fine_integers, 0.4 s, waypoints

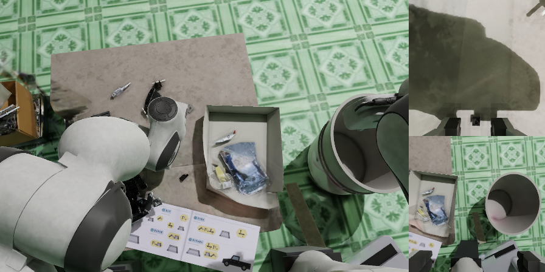R 317 -357 439, 1 -2 -100, 1 -100 2, 78. L 433 76 22, 0 0 -100, 95 -30 0, 27. Camera 150 -1 989, 29 -2 -96, -8 -100 0
31669,-35676,43894,31257,170,143,7767,43318,7567,2177,-25298,-18598,18,2695

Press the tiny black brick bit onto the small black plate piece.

31677,-35679,43953,31257,174,141,7767,43328,7466,1232,-25339,-18615,43,2763
